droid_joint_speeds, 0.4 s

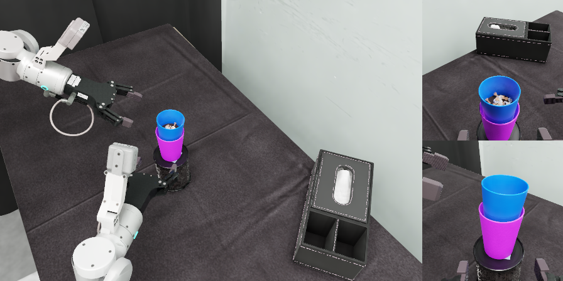R joints 1 40 -27 -116 33 18 8, 443 -36 164, 68 69 -25, 71 -70 -1, 71. L joints -23 52 34 -128 -65 39 15, 448 73 237, 71 -55 -44, -61 -80 2, 72. Camera 311 -484 773, 33 56 -76, 86 -51 0

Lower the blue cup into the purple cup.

[0.00, 0.00, 0.00, 0.00, 0.00, 0.01, 0.00, 0.00, 0.00, 0.00, 0.00, 0.00, 0.00, 0.00, 0.00, 0.00]
